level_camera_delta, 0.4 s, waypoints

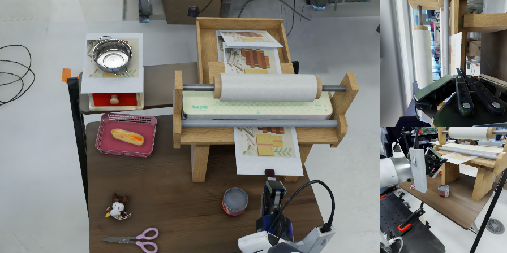R 230 857 426, 5 8 100, 0 100 -8, 2. Camera 1093, 5 84 54, 100 -6 0

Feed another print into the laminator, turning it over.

R492503536500496500499
